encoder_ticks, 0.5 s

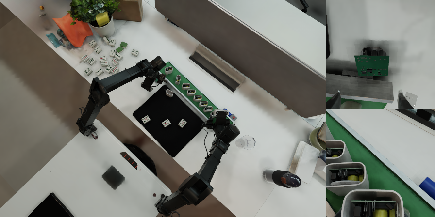R joints 1 124 89 -8 -32 -28, 557 -201 78, 60 54 -59, 67 -74 2, 46. L joints -12 130 116 -57 -7 161, 516 218 65, 30 4 -95, -16 99 -1, 53. Camera 208 -118 1071, 18 16 -97, 68 -74 0
2064,3454,3060,1955,1687,1735,46,1907,3525,3368,1404,1969,3876,53

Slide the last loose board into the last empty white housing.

2062,3474,3038,2006,1690,1733,35,1911,3555,3327,1484,1970,3880,54
